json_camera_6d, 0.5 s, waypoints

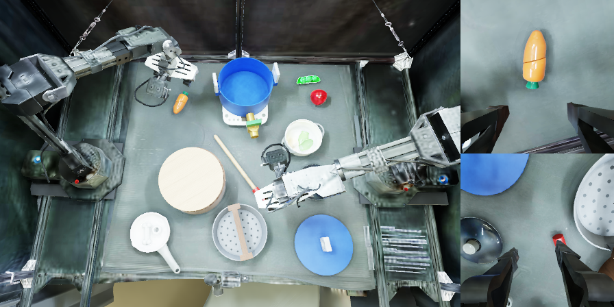R 147 137 818, 7 28 96, -97 25 -1, 45. L -165 -233 932, 1 28 96, -94 -33 10, 58. Camera 924, 0 -29 -96
{"right": {"position": [0.147, 0.137, 0.818], "rotation": [0.243, 0.926, -0.288, -0.968, 0.252, -0.007], "gripper": 0.045}, "left": {"position": [-0.165, -0.233, 0.932], "rotation": [-0.342, 0.904, -0.258, -0.940, -0.325, 0.105], "gripper": 0.058}}

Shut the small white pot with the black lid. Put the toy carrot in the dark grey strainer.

{"right": {"position": [0.198, 0.095, 0.824], "rotation": [0.238, 0.929, -0.284, -0.971, 0.235, -0.045], "gripper": 0.046}, "left": {"position": [-0.168, -0.224, 0.963], "rotation": [-0.374, 0.888, -0.267, -0.928, -0.358, 0.108], "gripper": 0.058}}
